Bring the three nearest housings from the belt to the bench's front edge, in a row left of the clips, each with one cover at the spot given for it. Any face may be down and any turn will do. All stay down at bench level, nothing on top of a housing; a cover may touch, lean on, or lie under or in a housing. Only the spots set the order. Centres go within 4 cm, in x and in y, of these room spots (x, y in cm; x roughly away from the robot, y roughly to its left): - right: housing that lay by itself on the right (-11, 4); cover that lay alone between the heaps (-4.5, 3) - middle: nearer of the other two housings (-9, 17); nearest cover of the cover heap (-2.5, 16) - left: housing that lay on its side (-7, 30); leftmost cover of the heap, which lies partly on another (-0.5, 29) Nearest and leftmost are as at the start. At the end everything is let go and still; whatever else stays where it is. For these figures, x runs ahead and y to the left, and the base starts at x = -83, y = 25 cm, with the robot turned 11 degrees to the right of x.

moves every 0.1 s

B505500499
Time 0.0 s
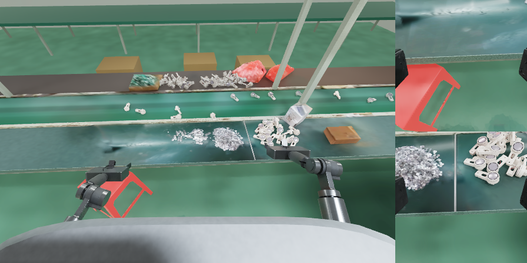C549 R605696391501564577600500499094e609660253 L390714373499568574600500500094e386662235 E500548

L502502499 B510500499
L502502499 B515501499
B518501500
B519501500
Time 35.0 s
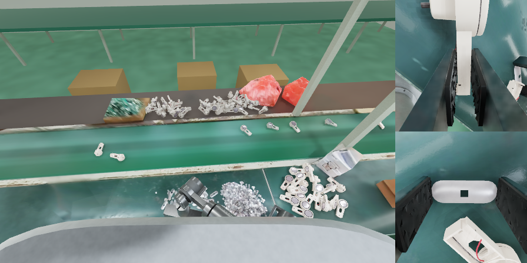C549 R482738302500600500598500478056e549647263 L454733280520580557544441568016e413638167 E500548

R501502500500500500514e504500507 L498501501501500501520
R501501500500501500505e504500507 L500500500500500500506
hold
R502501501
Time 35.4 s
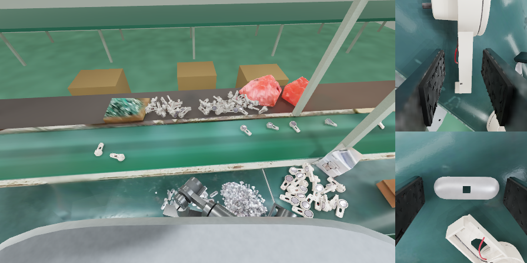C549 R482738302499600499598501478065e550647264 L454734280520580557545441567029e412638167 E500548

R502501501
hold
hold
hold
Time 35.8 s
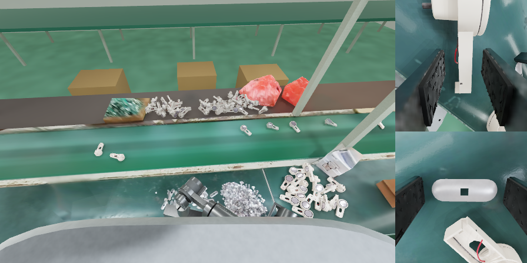C549 R482738302500600500597500478065e550647265 L454734280520580557545441567029e411638166 E500548

hold
R500489500 L499495496
R500477500 L498489492
R504464504500495500500 L495479485
R508454508500490500500 L492472479e482483479
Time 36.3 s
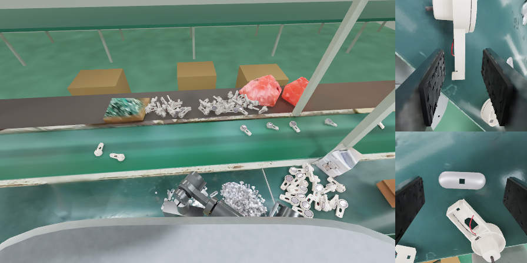C549 R483726303500600500599500483065e553647267 L453727276520580557544441567029e408637165 E500548

R516471516500476500471 L494477495498509505507e458512507
R523492523501463500471 L497484513496520509507
R525500524500460499489 L500492526494525510500
R523501523500460499500e526495530 L501500534493526512500
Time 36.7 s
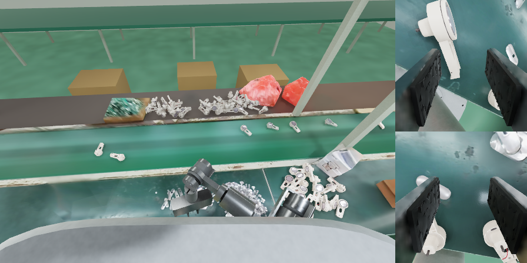C549 R492721311500600499593500537038e562646278 L452721281523587543570454554036e390648181 E500548

R521501522501460500500 L501502534494527512500
R521502520500461500500 L500501532494527512500e465532603
R521501520500460500500 L500499534494528512500
R520501520500460500500 L500500531494527512500
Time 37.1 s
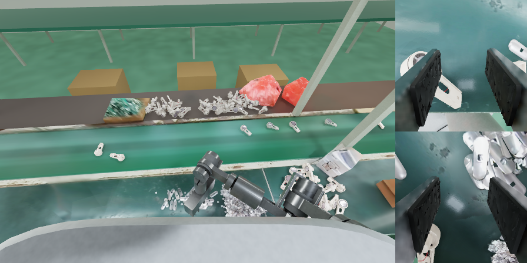C549 R501721320500600499553500585038e572644288 L452721294522594525593473523036e379661222 E500548

R520501519500461500500e514499508 L500500532494527512500e515507570
R520501520500461500500e513501504 L502499534494527511500e523502564
R520502519500460500500 L503501533494526511500
R522503521500460500500 L500502535494526512500
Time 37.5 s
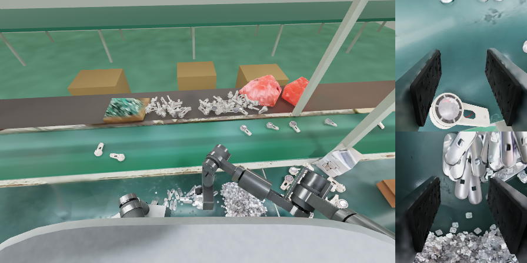C549 R509722328500600500492500600038e579642293 L452723307511599508598491483036e386661251 E500548

R524506524500461500500 L499504539495524511500e524489558
R525508525501461500500e513500503 L499509537495522510500e528488545
R523508522501475500500e507505495 L500507528497512506500
R519509518500488500500 L500504519499504502500
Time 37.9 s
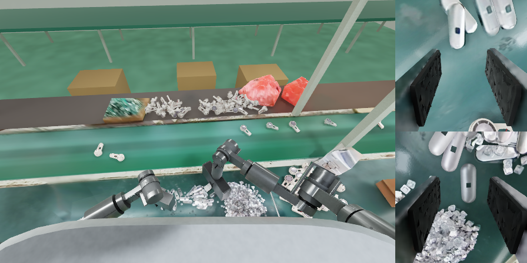C549 R519725338500600500447500585038e584641296 L452725320500600501591501458036e394657269 E500548

R510505509500494500500 L500502509
R502501502e498502498 Le505502496
Re496502497 Le505502495
hold
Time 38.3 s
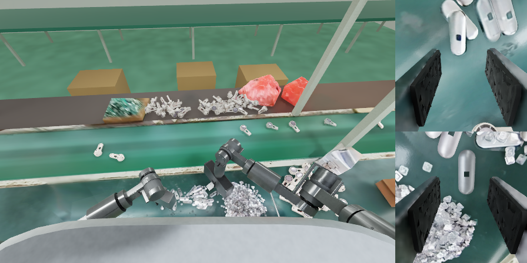C549 R521726340500600501445499583038e585641296 L452726322500600500591500457036e395657270 E500548

hold
hold
R498509501 L498509500500498500500
R497518500 L496518499
R497522500 L497523498499498500500
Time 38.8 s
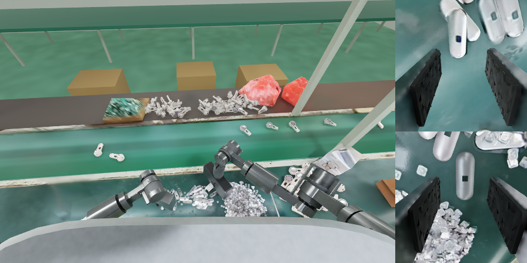C549 R520731340500600500445499583038e583642294 L452731321500600500591500459036e395657268 E500548

R497523500499499500500e483506488 L498524499500498500500e507504488
R498517500e485506488 L499518500e507504489
R498512498 L501512499
R499508499 L500508500
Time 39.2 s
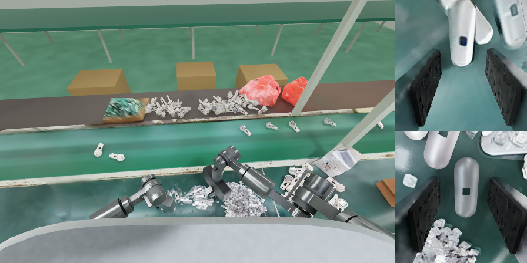C549 R520738340500600499444500583038e579643291 L451738321500600500592500461036e396659265 E500548

R500505499 L500505500
R500503500 L500502500
hold
hold
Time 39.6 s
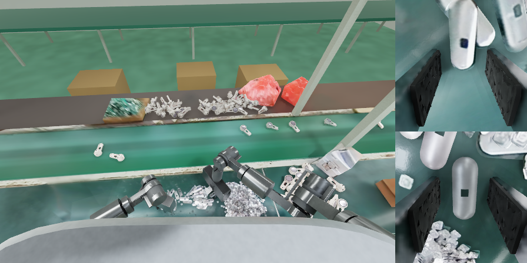C549 R520738340500600499444500583038e578643291 L451739321500600500592500461036e396659265 E500548

hold
L500502500
L500503500
R500500500500500500476 L500501500500499500478
R500500500500500499477 L501501500500499500478
R500500500500500500492 L500500499500499500492
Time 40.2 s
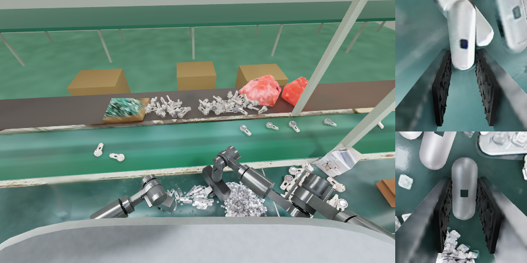C549 R519738340500600500444500583019e578643291 L451739321500600500592500461019e397658265 E500548

R500500500500500500495 L500498499500500500495
L499501499499500500495
L499500500500500500495
R500490500500500500506 L500489500500500500506
R500479500 L500480499
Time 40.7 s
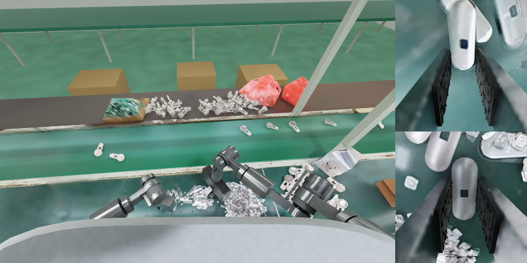C549 R519736339500600499444501583019e579643291 L451736321500600500592500461019e397658265 E500548

R501477500 L500477500
R501477500 L500477500e506501498
R501487500e501502498 L500487500e505501497
R501497501e498502497 L501497500
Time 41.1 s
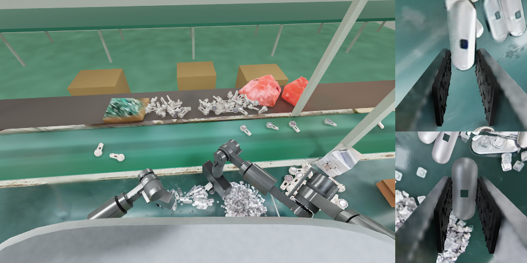C549 R519728340500600500444500583019e580643292 L451728321500600500592500461019e398658266 E500548

hold
hold
hold
R498501488500500500490 L499501491500500500490
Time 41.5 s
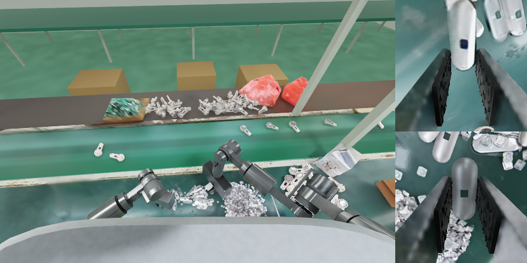C549 R519728339500600500444500583019e581644291 L451728321500600500592500461019e397659264 E500548

R497502477 L499502482
R496503459500500500504 L499504466500500500504
R494504444 L499505455
R494506440 L498510453499500500490e499510455
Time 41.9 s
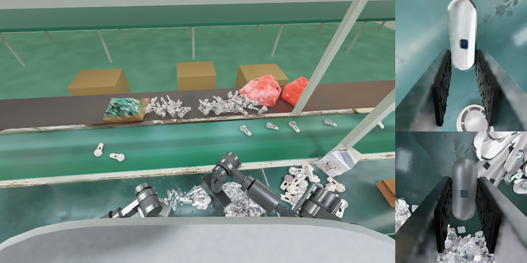C549 R517729320499600500444500583019e584650281 L451730306500600500592500461019e395662254 E500548

R494508440 L498514457e502508454
R496516458 L499518472500500501504
R499523478e496510475 L500519489
R500518491e494507482 L500514497500500500490
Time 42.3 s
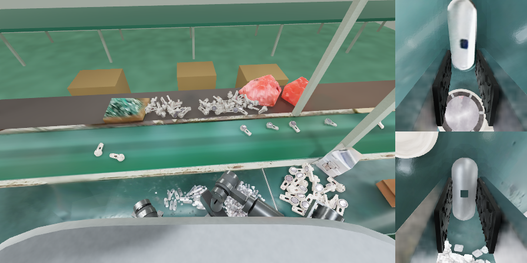C549 R516736305500600500444500583019e585656270 L451736297500600500592500461019e395664242 E500548

R500513497 L500510499e506501491
R499507499500500500514 L500505499500500500514e506501492
R500501500500500500514 L500501499500500500514
R500500500500500500505 L500500500500500500505
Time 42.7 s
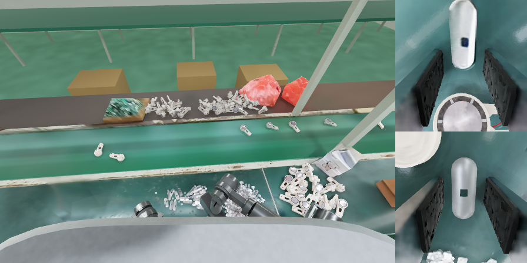C549 R516738305500600500444500583032e584657268 L450738296500600500592500461032e396664240 E500548

hold
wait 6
R500492500 L500488500
R500483500 L500475500
R502469500 L500458500
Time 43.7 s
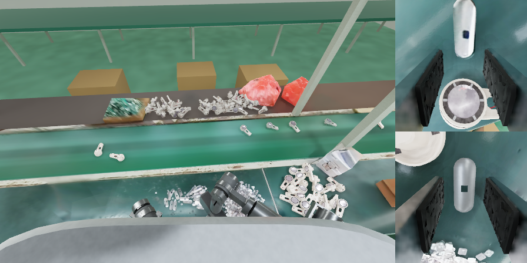C549 R516733305500600500444500583032e585657269 L449731295499600499592500461032e398664241 E500548

R503457500 L500444500
R514457502 L501453501e520500502
R525462503 L500467501e519500500
R523474502 L502484500
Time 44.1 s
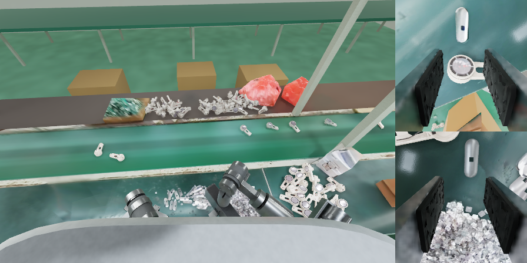C549 R522716305500600500444500583032e589656272 L450713296500600500592500461032e404663242 E500548

R517484501 L501496500
R509493501
R502499501
hold
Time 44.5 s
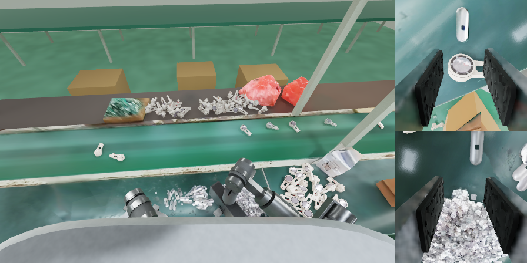C549 R526712305500600500444500583032e592655273 L450713296500600500592500461032e404663242 E500548

hold
hold
hold
hold
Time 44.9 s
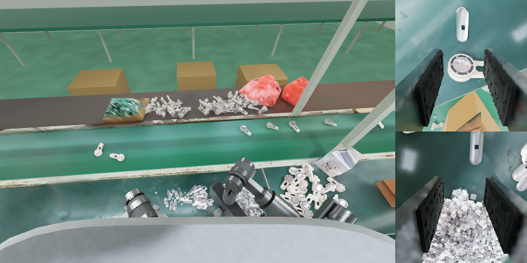C549 R526712306500600500444500583032e592655273 L450713296500600500592500461032e404663242 E500548

hold
hold
hold
hold
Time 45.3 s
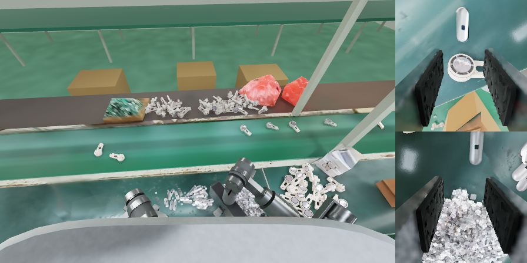C549 R526712306500600500444500583032e592655273 L450713296500600500592500461032e404663242 E500548

hold
hold
hold
hold
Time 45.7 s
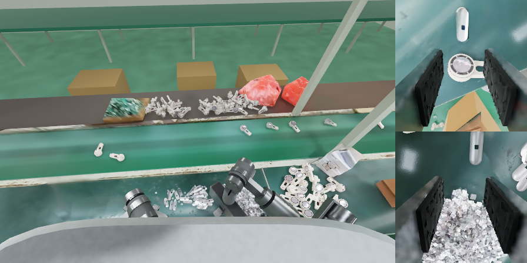C549 R526712306500600500444500583032e592655273 L450713296500600500592500461032e404663242 E500548

done
